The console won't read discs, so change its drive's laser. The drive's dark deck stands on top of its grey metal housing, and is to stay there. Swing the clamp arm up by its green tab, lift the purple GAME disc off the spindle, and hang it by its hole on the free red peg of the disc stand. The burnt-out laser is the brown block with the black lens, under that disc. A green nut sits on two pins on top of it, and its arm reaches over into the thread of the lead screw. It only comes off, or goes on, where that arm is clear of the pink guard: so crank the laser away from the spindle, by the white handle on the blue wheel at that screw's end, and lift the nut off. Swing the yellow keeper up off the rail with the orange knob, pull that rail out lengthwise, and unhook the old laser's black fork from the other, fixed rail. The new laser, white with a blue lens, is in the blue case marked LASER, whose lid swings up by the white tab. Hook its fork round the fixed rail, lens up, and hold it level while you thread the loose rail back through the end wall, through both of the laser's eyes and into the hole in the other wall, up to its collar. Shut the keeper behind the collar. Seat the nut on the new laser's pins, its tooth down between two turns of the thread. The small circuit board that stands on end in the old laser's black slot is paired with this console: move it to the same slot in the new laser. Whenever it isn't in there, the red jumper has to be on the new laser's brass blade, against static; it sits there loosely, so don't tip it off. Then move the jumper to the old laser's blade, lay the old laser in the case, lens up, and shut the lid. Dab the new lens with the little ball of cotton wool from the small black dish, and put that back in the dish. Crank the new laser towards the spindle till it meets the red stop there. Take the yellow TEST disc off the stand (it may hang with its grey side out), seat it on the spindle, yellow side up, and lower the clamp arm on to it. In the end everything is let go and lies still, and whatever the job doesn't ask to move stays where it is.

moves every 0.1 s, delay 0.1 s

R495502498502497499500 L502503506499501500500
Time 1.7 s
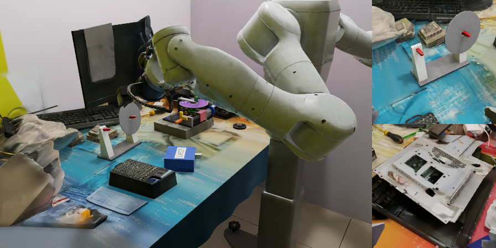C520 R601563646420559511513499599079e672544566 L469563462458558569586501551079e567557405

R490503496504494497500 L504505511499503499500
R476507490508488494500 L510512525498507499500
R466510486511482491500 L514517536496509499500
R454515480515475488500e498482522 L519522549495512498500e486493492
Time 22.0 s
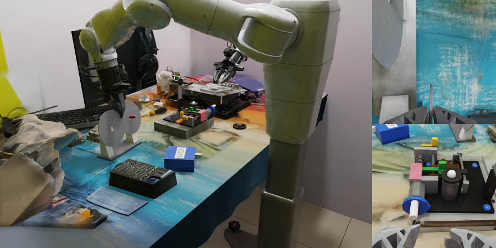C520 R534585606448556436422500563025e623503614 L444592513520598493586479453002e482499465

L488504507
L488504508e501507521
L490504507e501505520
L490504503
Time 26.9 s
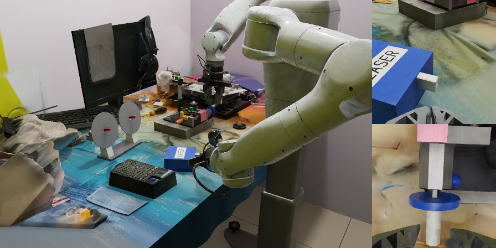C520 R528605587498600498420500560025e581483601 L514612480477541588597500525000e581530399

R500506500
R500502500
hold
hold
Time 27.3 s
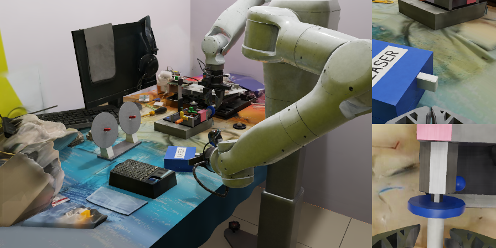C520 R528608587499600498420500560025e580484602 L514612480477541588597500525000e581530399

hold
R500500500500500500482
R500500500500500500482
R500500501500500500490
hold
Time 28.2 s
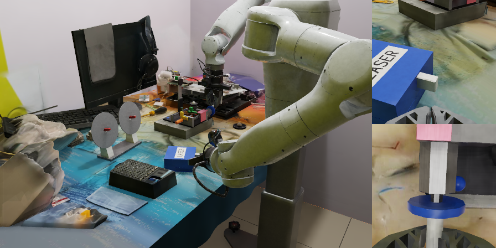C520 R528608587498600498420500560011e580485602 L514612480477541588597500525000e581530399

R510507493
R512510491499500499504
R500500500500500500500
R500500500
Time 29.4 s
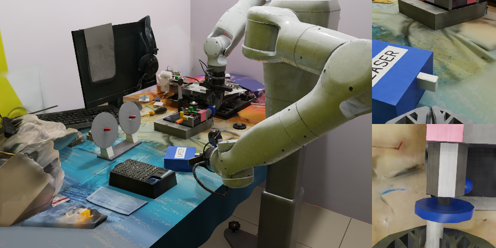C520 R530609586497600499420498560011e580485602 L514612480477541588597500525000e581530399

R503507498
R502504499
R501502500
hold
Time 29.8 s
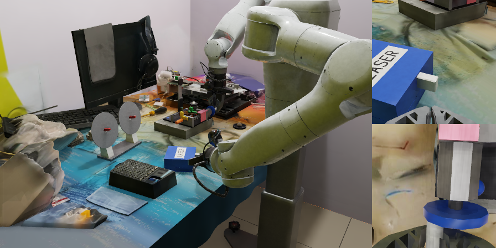C520 R531611585498600498420499560011e580486603 L514612480477541588597500525000e581530399

hold
R501504500
R501507500
R500508501
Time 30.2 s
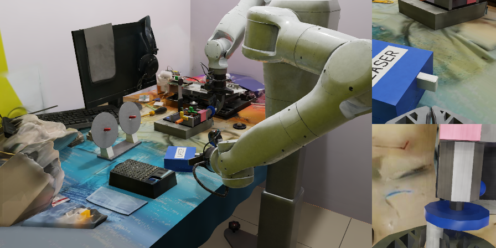C520 R531612585498600498420499560011e579487603 L514612480477541588597500525000e581530399

R499508502
R497507503
R496506504
R495505505
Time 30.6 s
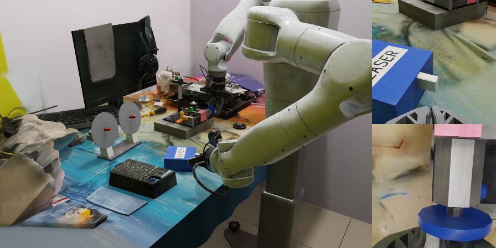C520 R530614585498600498420499560011e578488603 L514612480477541588597500525000e581530399

R494504505
R494502505
R494501505
R495499505
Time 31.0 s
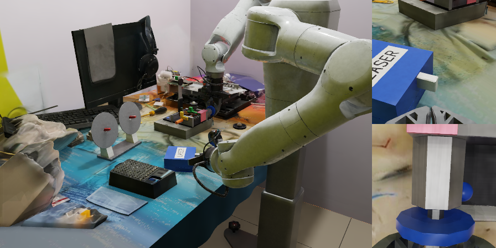C520 R528615587498600498420499560011e576490603 L514612480477541588597500525000e581530399

R495498505
R495496505
R494495505
R495493505
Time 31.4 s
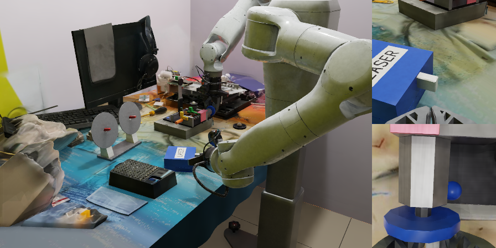C520 R526615588498600498420500560011e576489602 L514612480477541588597500525000e581530399

R496492504
R498491502
R500491501
R501491500
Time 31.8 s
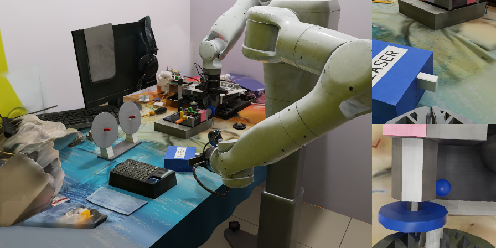C520 R525612589498600498420499559011e576488602 L514612480477541588597500525000e581530399

R503492499
R504493497
R506494496
R507495496
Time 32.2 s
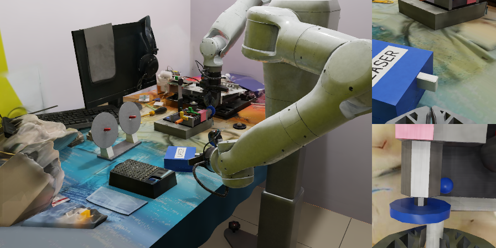C520 R526609588497600499420499559011e578486602 L514612480477541588597500525000e581530399

R507497495
R507499495
R508500495
R508502495
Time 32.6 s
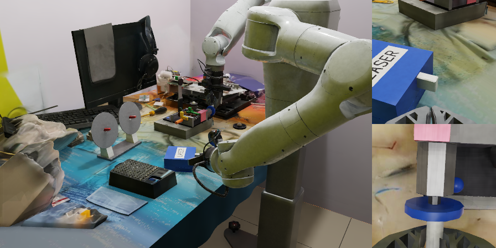C520 R529608587497600499420498559011e579485602 L514612480477541588597500525000e581530399

R507504495
R506506496
R506507496
R504508498
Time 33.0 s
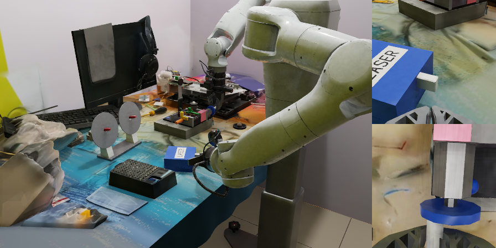C520 R530610585497600499420499559011e580485602 L514612480477541588597500525000e581530399

R502508499
R501508500
R499508501
R498508503
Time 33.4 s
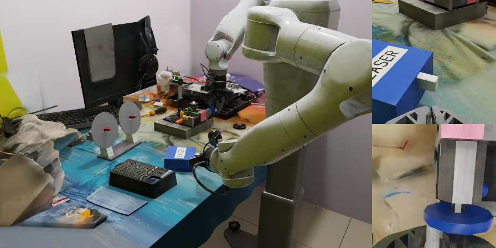C520 R531613585498600498420499560011e579487603 L514612480477541588597500525000e581530399

R497507503
R496505504
R495504505
R494503505
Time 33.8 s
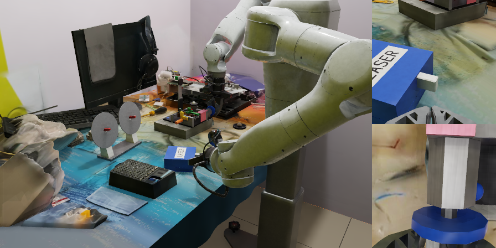C520 R529615586498600498420499560011e577489603 L514612480477541588597500525000e581530399

R494502506
R494500505
R495499505
R495497505
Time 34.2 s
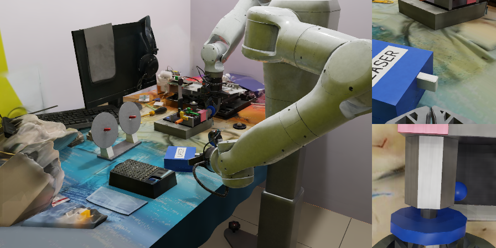C520 R527615588498600498420500560011e576489603 L514612480477541588597500525000e581530399

R494496505
R495494505
R495492505
R497491503
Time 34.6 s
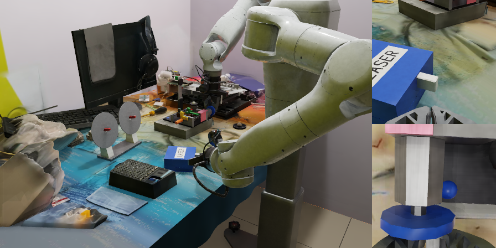C520 R526614589498600498420500560011e576489602 L514612480477541588597500525000e581530399

R499491502
R501491500
R502491499
R504492498
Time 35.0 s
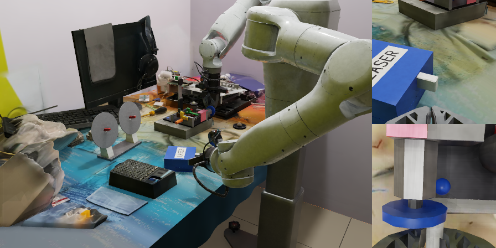C520 R525611589498600498420499559011e577487602 L514612480477541588597500525000e581530399

R505493497
R506495496
R507497496
R507498495
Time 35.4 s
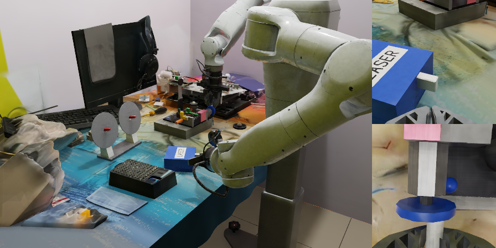C520 R527609588497600499420499559011e579485602 L514612480477541588597500525000e581530399

R508500495
R508502495
R508503495
R507505495
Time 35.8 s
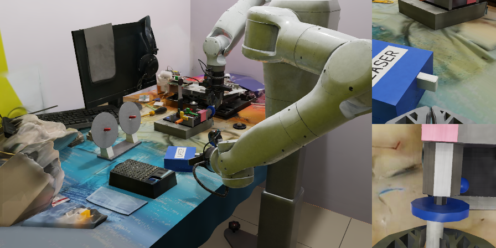C520 R529609586497600499420498559011e580485602 L514612480477541588597500525000e581530399

R506506496
R505508497
R503508498
R501508500
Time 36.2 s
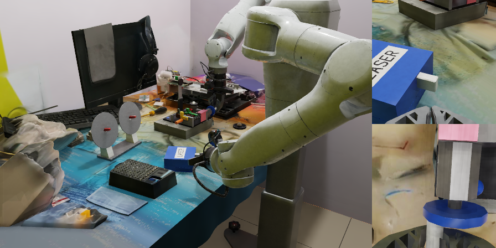C520 R531611585497600499420499559011e579486603 L514612480477541588597500525000e581530399

R500508501e499509504
R499508502e498509504
R498507503
R498504502
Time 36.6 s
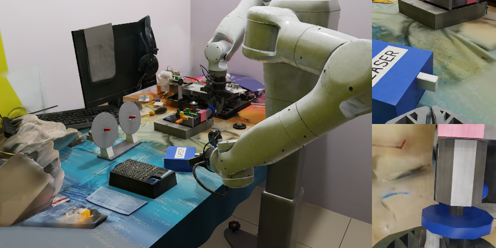C520 R530614585498600498420499559011e579489604 L514612480477541588597500525000e581530399

R499502501
hold
hold
hold
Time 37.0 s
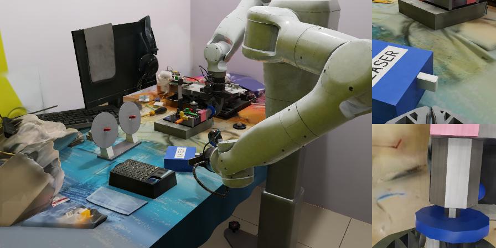C520 R530615586498600498420499560011e578489604 L514612480477541588597500525000e581530399

hold
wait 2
R501500500500501500514
R501500500500501500513
R500500500500500500508
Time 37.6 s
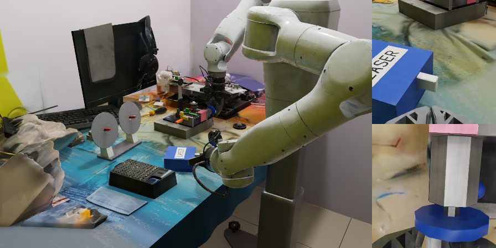C520 R530615586498600499420499560018e578489604 L514612480477541588597500525000e581530399

hold
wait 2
R500493499
R500487499
R500473501
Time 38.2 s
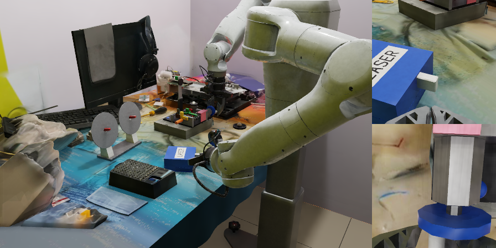C520 R531613586498600499420499560022e580487603 L514612480477541588597500525000e581530399

R499462501
R492464499
R486471496
R473481487499500502500
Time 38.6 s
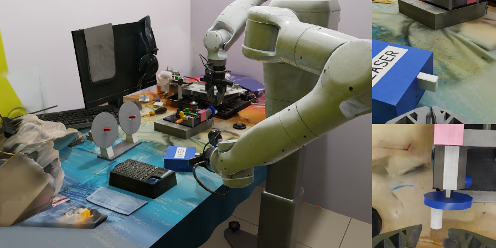C520 R529600584499600498420500560022e581482601 L514612480477541588597500525000e581530399

R461488482
R453493476499500501500
R450494473498500501500
R455495476
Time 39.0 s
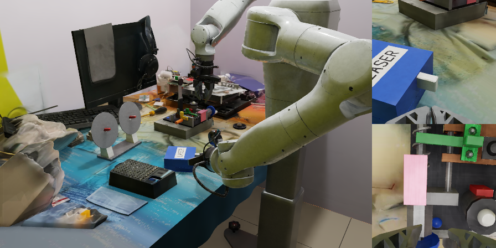C520 R515597577497600497420500560022e574481596 L514612480477541588597500525000e581530399

R464496481499500502500
R476497487
R485498491
R493499496
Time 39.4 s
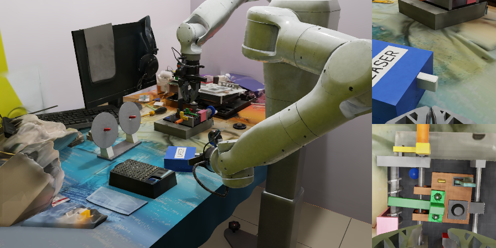C520 R501595570495600496420499560022e565484591 L514612480477541588597500525000e581530399

R498500498
hold
hold
R500504499499502500500
R499509499499504500500
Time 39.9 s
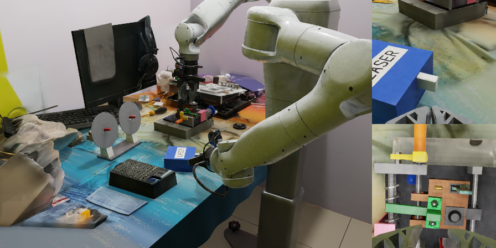C520 R501595569495600495421499561022e564485591 L514612480477541588597500525000e581530399

R499518499499505500500
R499523498499504500500
R501519497
R500513498
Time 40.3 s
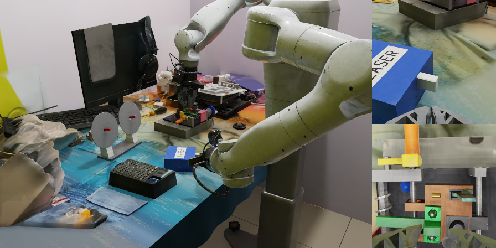C520 R501602569495600495424500565022e562489592 L514612480477541588597500525000e581530399

R499506500
R500502500
hold
hold
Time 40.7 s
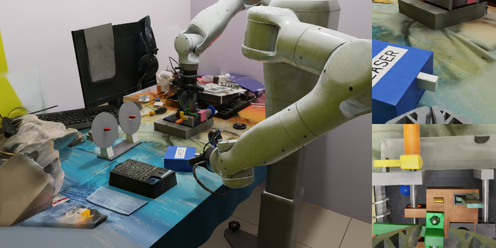C520 R500604569495600494424500565022e561491592 L514612480477541588597500525000e581530399

R500500500500500500484
R500500500500500500484
R500500500500500500492
R500500500500500500494
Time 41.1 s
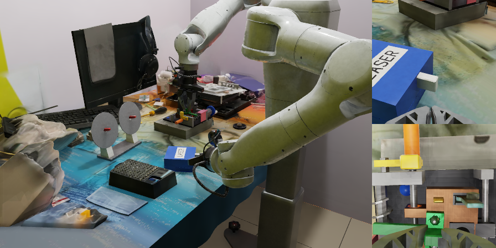C520 R501604569495600494424500565013e561491592 L514612480477541588597500525000e581530399

R500500500500500500494
R500500500500500500494
R500494500
R500489500
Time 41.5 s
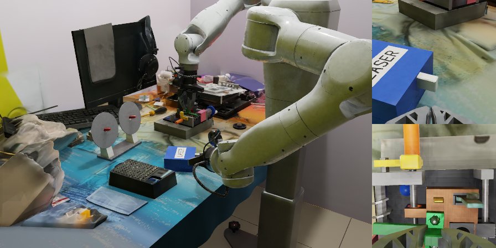C520 R501604569495600494424500565013e562490592 L514612480477541588597500525000e581530399

R502481500
R503476500
R513481498
R523488496499499500490
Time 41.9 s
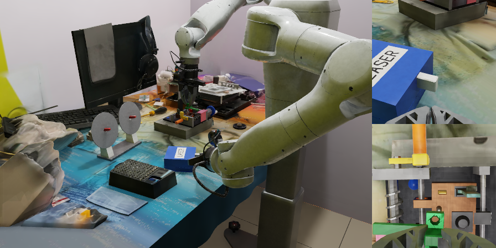C520 R502598568495600494424500565013e564486592 L514612480477541588597500525000e581530399

R540498492498498498490e521484506
R549502492498498498490e524484508
R558505492499498497490
R559505491498498497490
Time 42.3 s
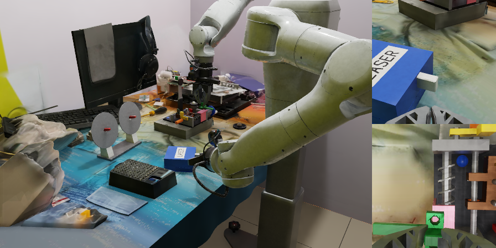C520 R521598565498600492422504563013e574481596 L514612480477541588597500525000e581530399

R555507490498498497490
R550509491498498498490
R538516493
R528521495498499499490
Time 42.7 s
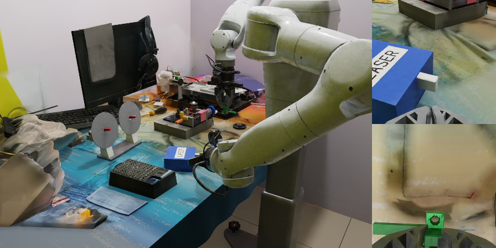C520 R539601562501600490421507561013e581481600 L514612480477541588597500525000e581530399

R516531496
R509539497
R505539498
R504535499
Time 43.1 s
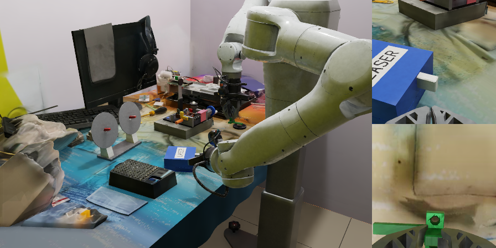C520 R545615561501599489421508560013e578488603 L514612480477541588597500525000e581530399

R502524499
R502516499
R500507500
R500503500
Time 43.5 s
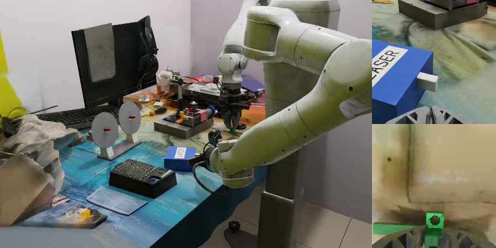C520 R545622561502599489421509560013e574494603 L514612480477541588597500525000e581530399

hold
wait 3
R499500500500500500514 L502501500500498500500
R500500500500500500513 L503501500500496500500
R500493500500500500510 L505500501501496500500
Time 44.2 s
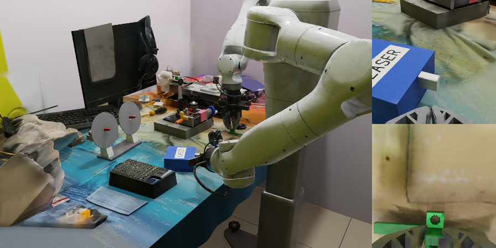C520 R545623561502599489421509560019e574494603 L514613480475541588596500527000e582530400

R500487500 L504500501501497500500
R499472501 L503500500
R498460501
R493459504500493502500
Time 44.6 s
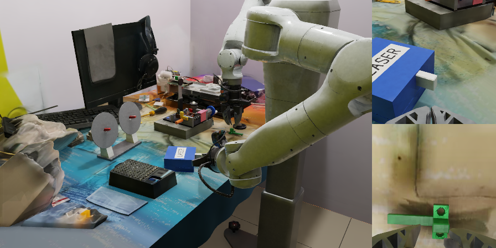C520 R546615561503599488421510560024e577490603 L515613480472540587595500530000e585529401

R490464506500488503500
R486474510499481503500
R483481512498474504500
R480485517498470504500
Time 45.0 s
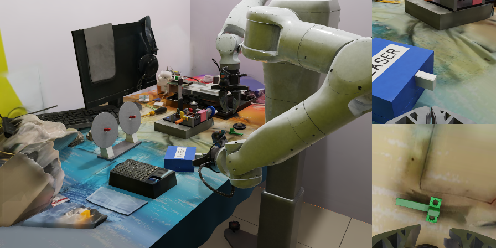C520 R542603563503599486409508540024e582480600 L515612480472540587595500530000e585529401

R479485517498468504500
R479485518499468504535
R480486516499469504535
R483488514499475504522
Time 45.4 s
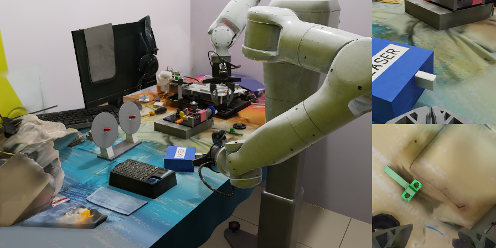C520 R534598568505599484400504493045e581476597 L515612480472540587595500530000e585529401

R486490511499480503505
R491493507499487502500
R493496505499493501500
R497498502500497500500
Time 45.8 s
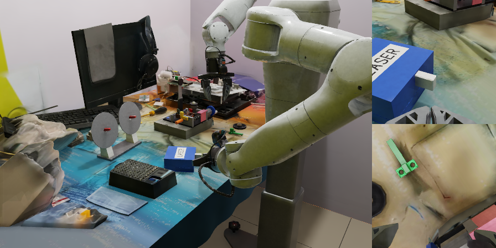C520 R529594572506598483406500467059e581475596 L515612480472540587595500530000e585529401

R498499501
hold
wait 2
L498504505
L497508509
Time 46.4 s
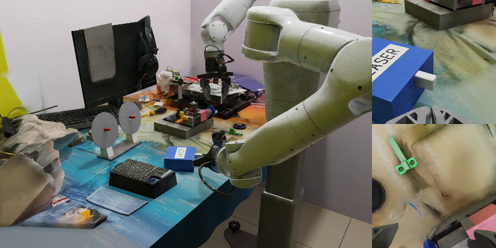C520 R529594572506598484406500466059e581475596 L515613480472540587595500530000e585530401

L494514518
L493520524
L492518527
L492515526
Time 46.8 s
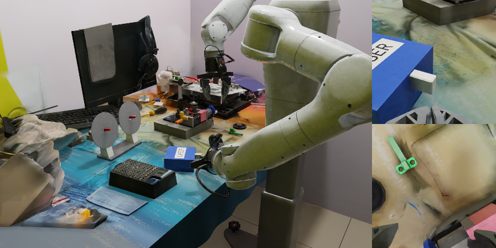C520 R529594572506598484406500466059e581475596 L513620489472541587595500530000e582538402

L493510519
L495506513
L497504506
L499502502
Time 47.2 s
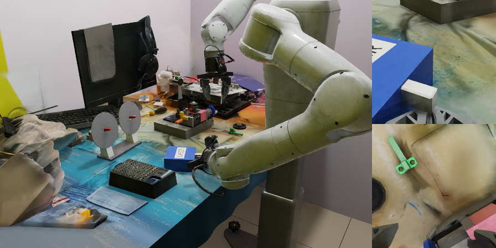C520 R529594572506598484406500466059e581475596 L511622495472540587595500530000e580544403

L499496499499501500500
L498490499
L495479500498501499500
L493472501
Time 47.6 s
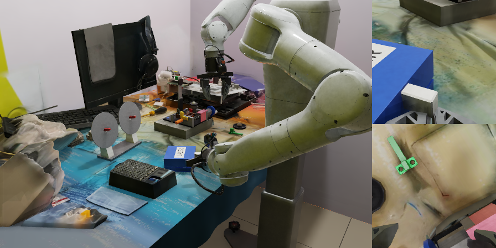C520 R529594572506598484406500466059e581475596 L510619494473542587595499530000e579542402

L489469502498502500500
L487471502498502500500
L482472503498502501500
L480474503
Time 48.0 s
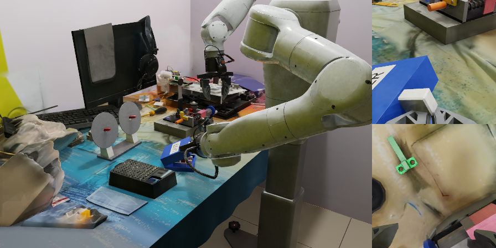C520 R529594572506598484406500466059e581475596 L505607495475545586596499528000e577537399

L477477503498502501500
L475480503498502500500
L472482504498502501500
L470484504498502501500
